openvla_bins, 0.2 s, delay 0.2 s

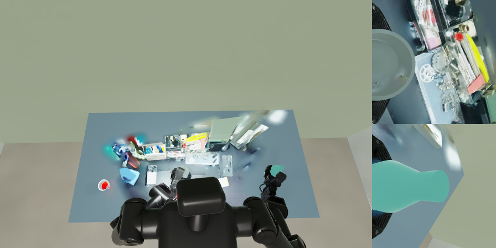R 599 306 1367, 50 -39 78, 80 55 -23, 64. L -18 338 1455, 26 -27 93, 92 35 -15, 85. Camera 1516, 0 -39 -92

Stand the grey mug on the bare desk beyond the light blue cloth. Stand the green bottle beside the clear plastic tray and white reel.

128 128 128 128 128 128 58 128 129 129 128 128 128 107
